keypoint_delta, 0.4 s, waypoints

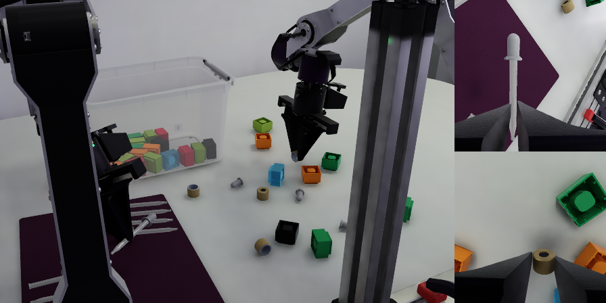R 140 486 945, -12 99 -8, 48 -1 -88, 20. L -141 436 605, 44 87 -22, 79 -49 -37, 5. Camera 518, 0 46 89, 100 0 0

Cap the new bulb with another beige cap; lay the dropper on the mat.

R502478496500498486481501523 L500500500497502502504498498
